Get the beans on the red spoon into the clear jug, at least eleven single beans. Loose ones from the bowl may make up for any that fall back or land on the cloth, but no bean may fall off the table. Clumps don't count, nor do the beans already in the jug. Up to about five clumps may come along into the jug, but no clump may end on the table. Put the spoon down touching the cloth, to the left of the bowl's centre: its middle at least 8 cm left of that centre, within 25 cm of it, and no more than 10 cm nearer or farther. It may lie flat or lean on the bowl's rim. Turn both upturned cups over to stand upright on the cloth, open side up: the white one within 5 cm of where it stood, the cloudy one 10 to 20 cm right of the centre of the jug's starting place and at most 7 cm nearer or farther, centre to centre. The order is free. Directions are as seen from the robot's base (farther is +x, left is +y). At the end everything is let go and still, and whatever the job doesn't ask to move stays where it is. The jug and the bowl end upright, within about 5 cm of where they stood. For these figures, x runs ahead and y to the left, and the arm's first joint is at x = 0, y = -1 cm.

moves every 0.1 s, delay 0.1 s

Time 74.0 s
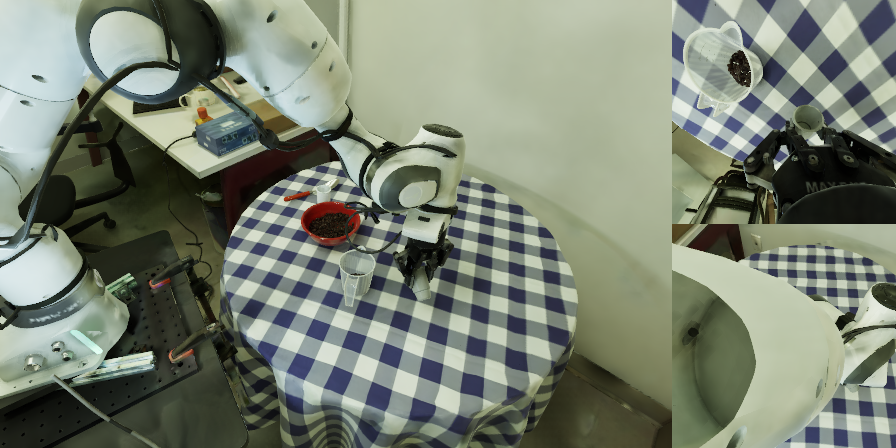C540 R547651375498600498594502535041e454519351

R488494484527498508490
R488495484526498509490
R488497483526498510490
R490499484526499510490
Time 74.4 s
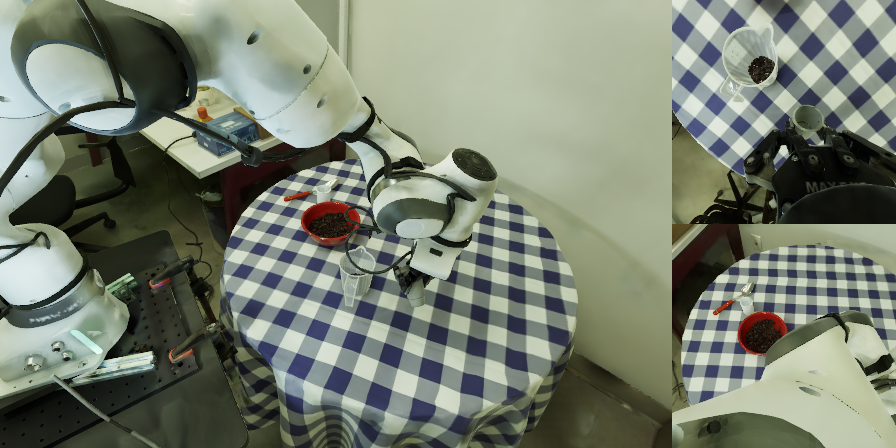C540 R543649371490597520592501538041e454518338

R493503485526499510490
R497506485527499510490
R500508485527500510490
R502510484527500510490e514548466
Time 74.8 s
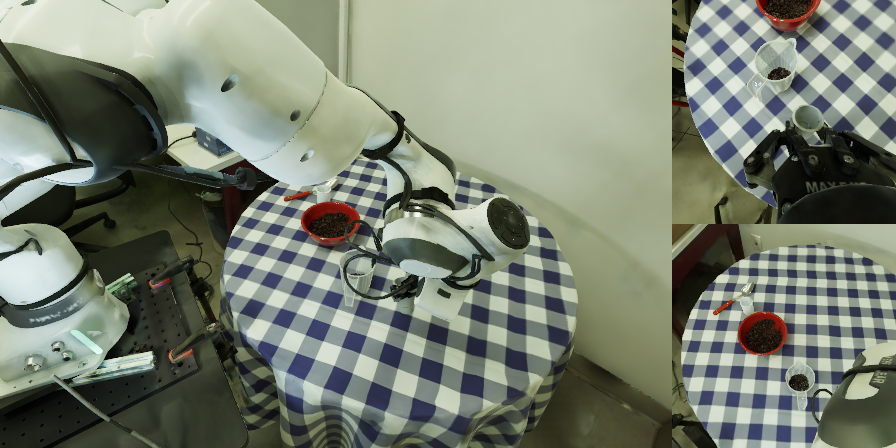C540 R537647365478588543591502542041e454521325

R502514483527500511490
R503516483526500510490
R507516488520501507490
R509518491515502505490
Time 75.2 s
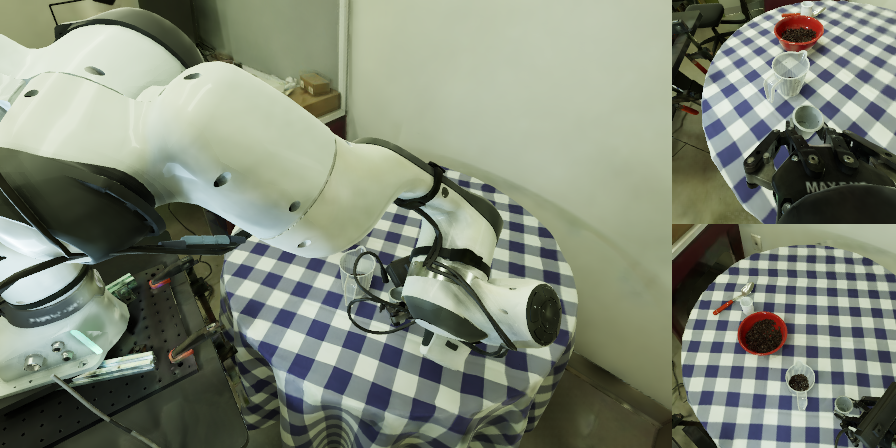C540 R533649360467572562589502545041e456532316

R509518493512503504490
R508516494509503503490
R508515494508503503490
R507514493506502503490
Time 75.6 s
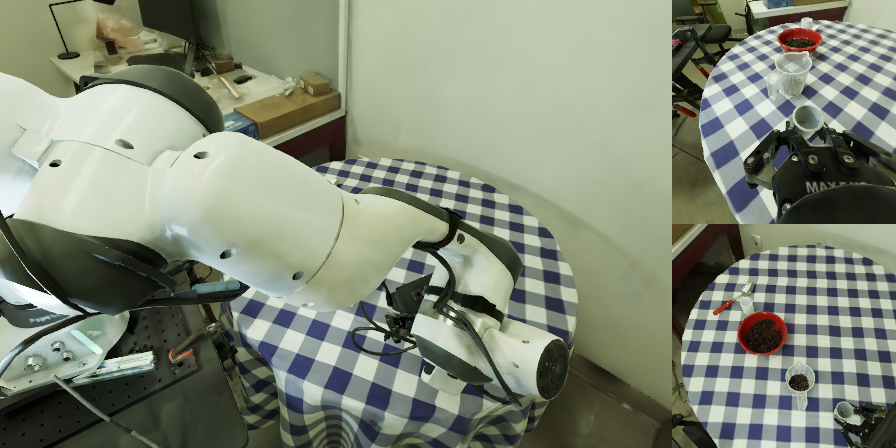C540 R533652358464563569589501546041e458541312

R507514493505503502490
R507515493503503501490
R506516494502503501490
R505514494502503501490
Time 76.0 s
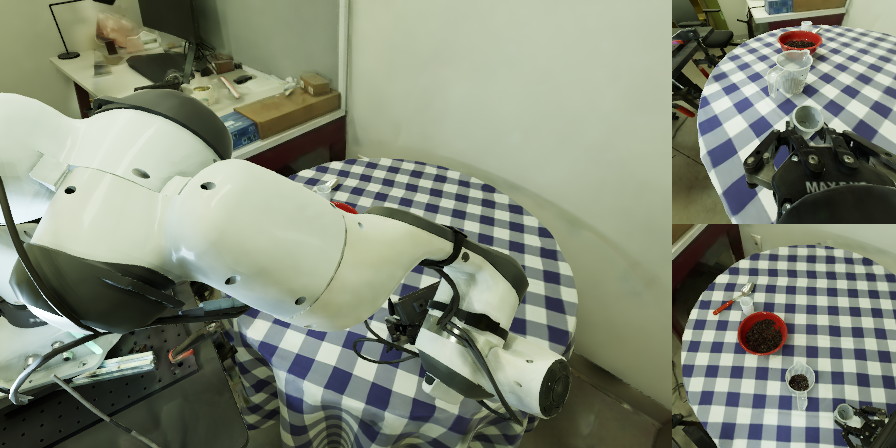C540 R533655357463560571589500546041e459546311

R505511494502502501490
R505509494
R505508495
R505508495
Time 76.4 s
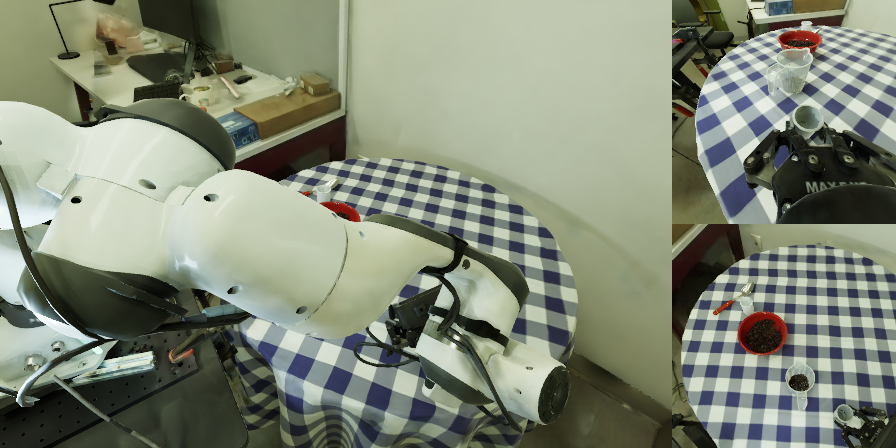C540 R533656357463559572589500546041e459548311

R504508495
R503508496
R502506497
R501503498
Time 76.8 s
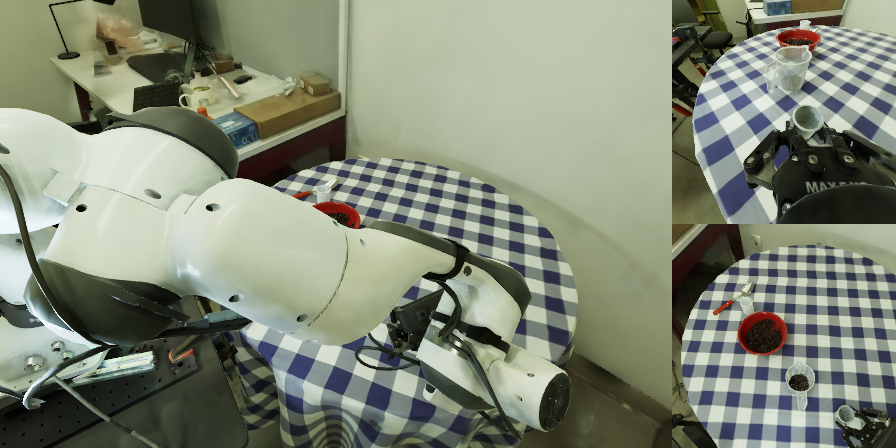C540 R534657356464558573589500545041e459550311

R501502498
R500503498
R500503499
R500503499
R500503499
R500503499
R500502499
R500502499
R500502499
R500502499
R500502499499501499522
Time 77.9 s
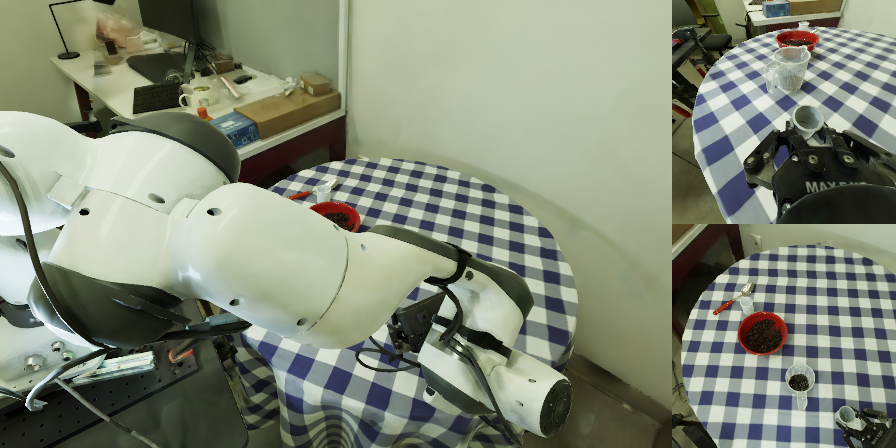C540 R535657356464558573590500544041e459551311

R500502499499501499522
R500502499499500499522
R499500502500500500516
R499497504500500500507
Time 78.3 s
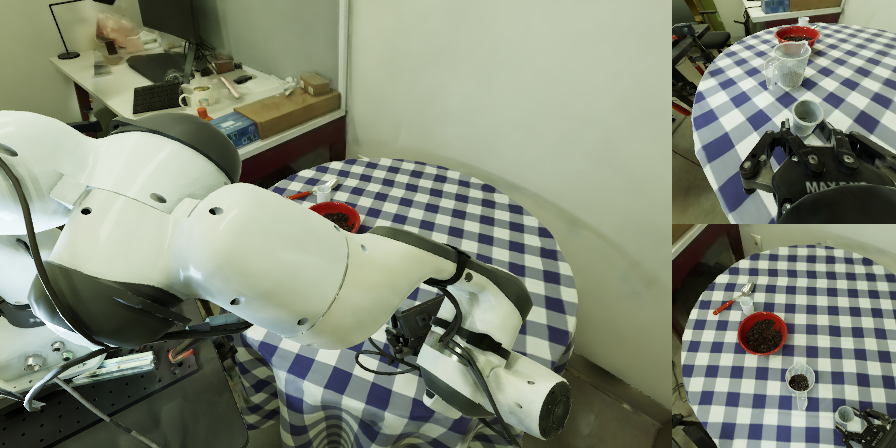C540 R535659355464559572590501544064e460551311

R499496504
R499496503
R498495502
R499495501
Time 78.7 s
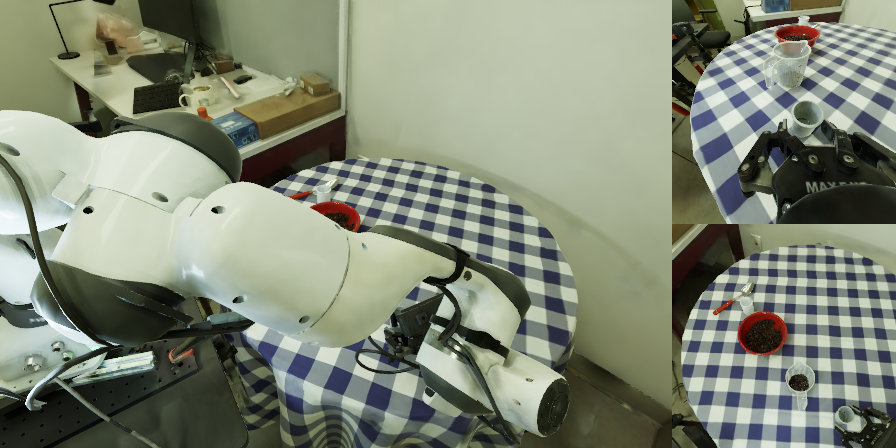C540 R535659356464559572590501544063e460551311

R499495500
R499495500
R499496499
R499489499501500500525
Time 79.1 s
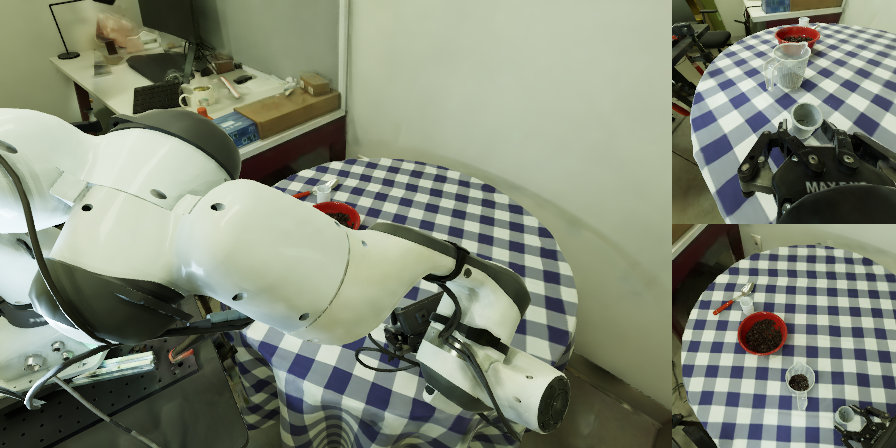C540 R535658356464559572590500544063e460550311

R499481498501500500525
R502463494500500500523
R503446490500500501514
R504438485500500502505
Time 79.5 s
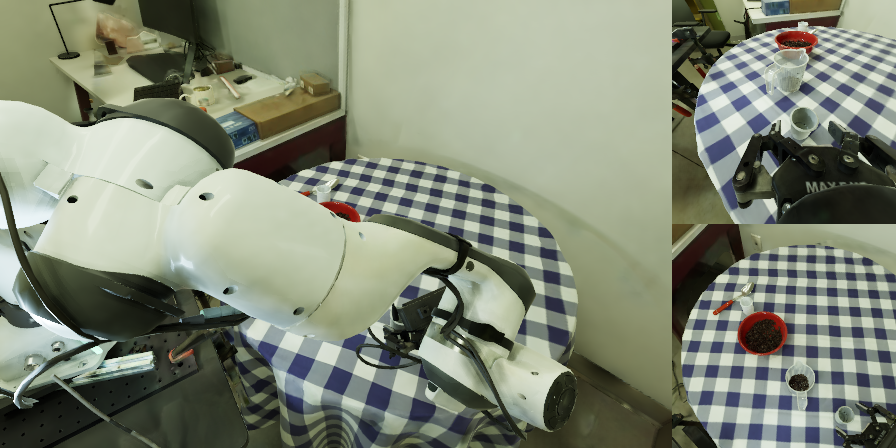C540 R536653355465559572590499544086e458546310

R505437481
R504451483
R503465486
R502482492
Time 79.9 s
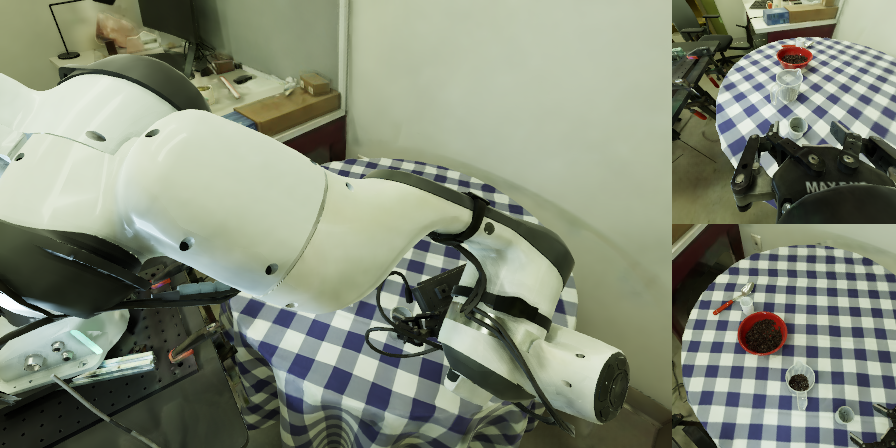C540 R538635350465560572590499544088e456538309

R501492497
R501498500
R502499501
R502499501
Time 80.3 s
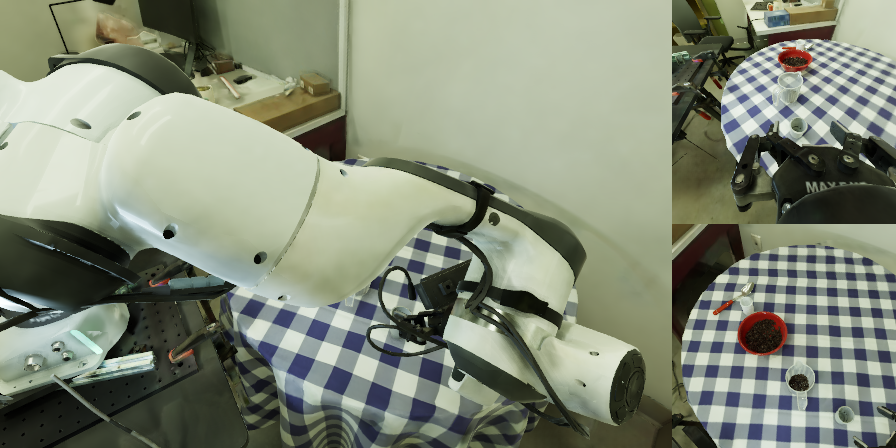C540 R538632348465560572590500544088e455536309

R502499501
R503499500
R504501500
R504502500
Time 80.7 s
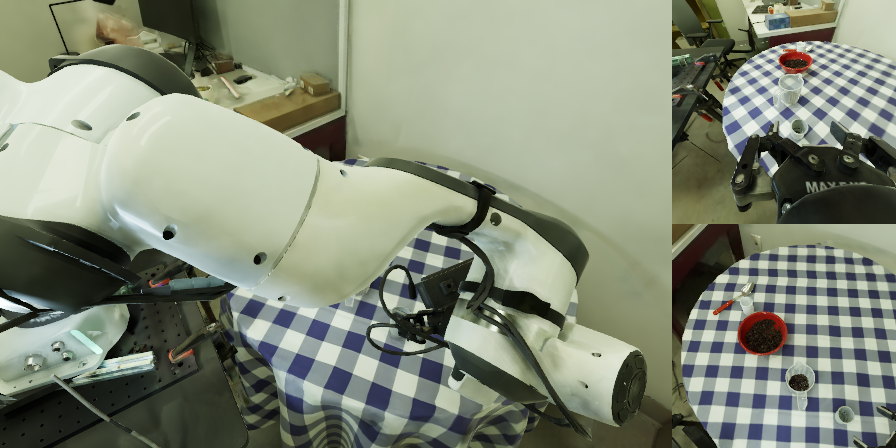C540 R537631349464559572590501544088e455536309

R503503501
R502502501
R501501501
hold
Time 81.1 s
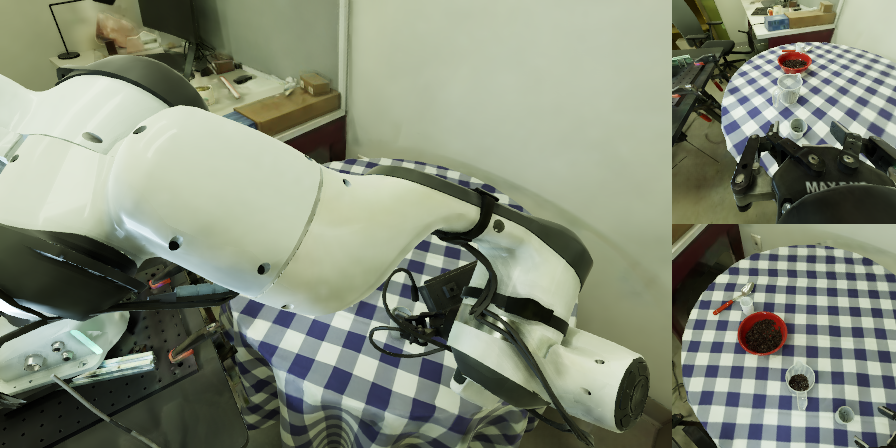C540 R538632349464558573590501544088e456538309

hold
hold
hold
hold
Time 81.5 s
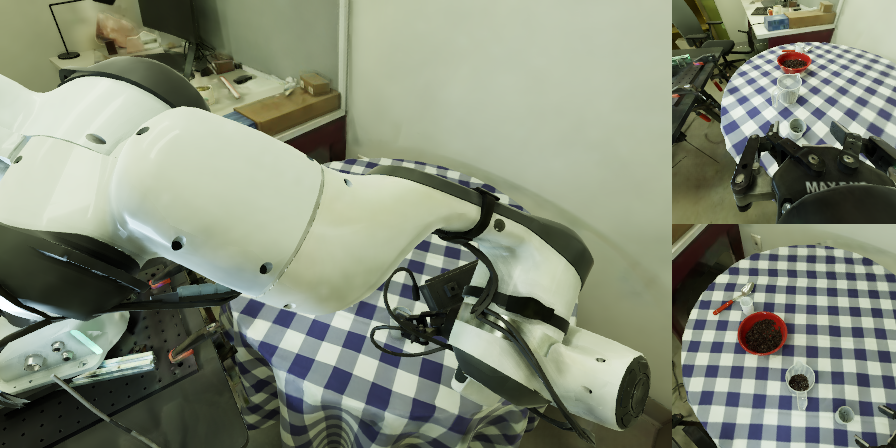C540 R538632349464559573590500544088e456538309

hold
hold
hold
hold
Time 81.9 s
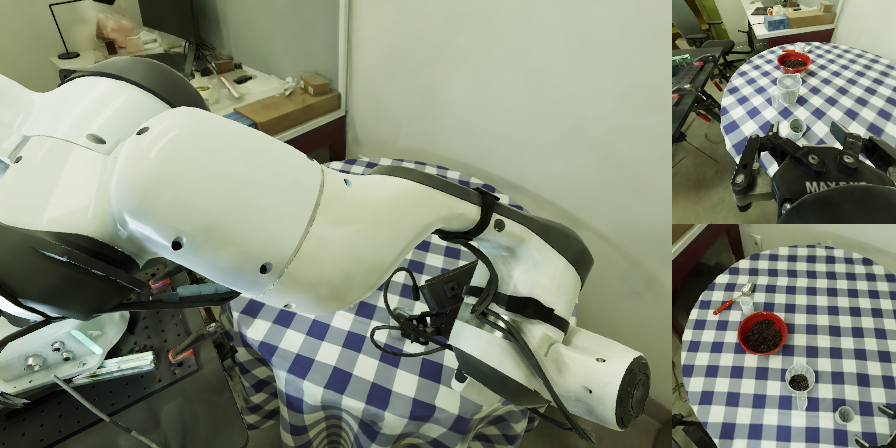C540 R538632349464559573590500544088e456538309

hold
hold
hold
hold
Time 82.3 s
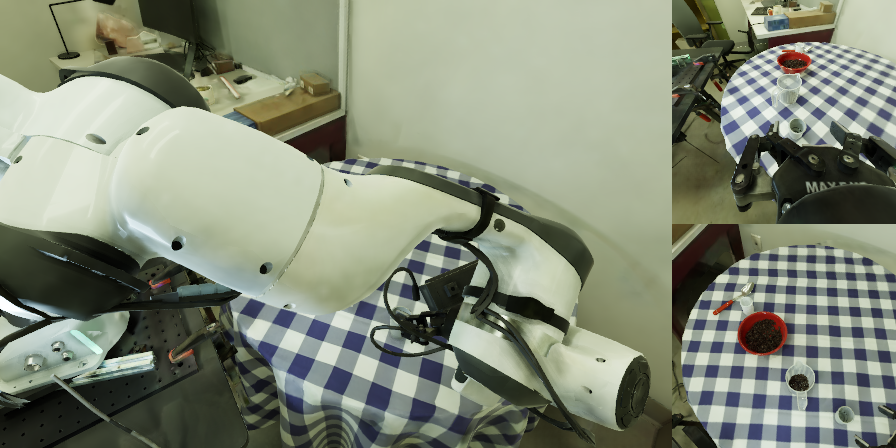C540 R538632349464559573590500544088e456538309

hold
hold
hold
hold
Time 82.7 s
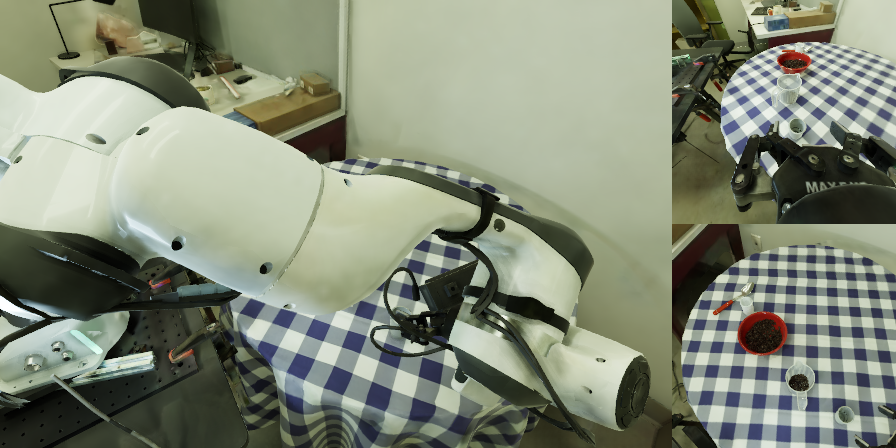C540 R538632349464559573590500544088e456538309

done
